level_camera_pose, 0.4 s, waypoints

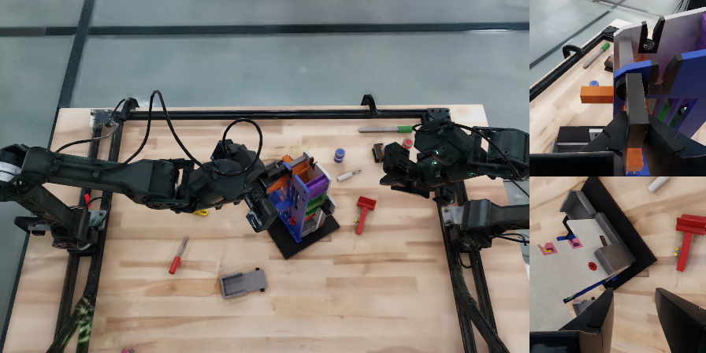R 253 821 371, -57 81 14, 80 59 -16, 28. L 6 774 363, 75 50 42, 51 -3 -86, 9. Camera 1041, -1 90 43, 100 1 0
R563705343443581514580559484028 L501693341575550542551497414009

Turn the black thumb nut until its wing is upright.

L501693341575550544551499414000
